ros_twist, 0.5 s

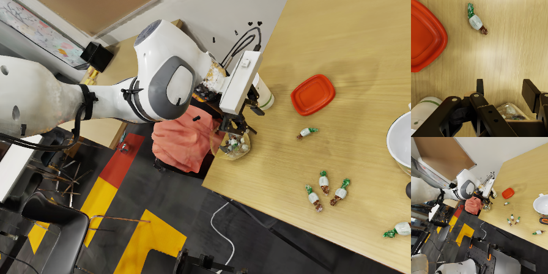R 558 -105 116, 0 -2 -100, -98 22 -1, 50. Camera 229 -514 604, 37 71 -60, 26 -70 -67

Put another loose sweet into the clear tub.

twist: {linear: {x: 0.011, y: -0.089, z: -0.042}, angular: {x: 0.01, y: 0.00, z: 0.53}}
gripper: {position: 0.050}
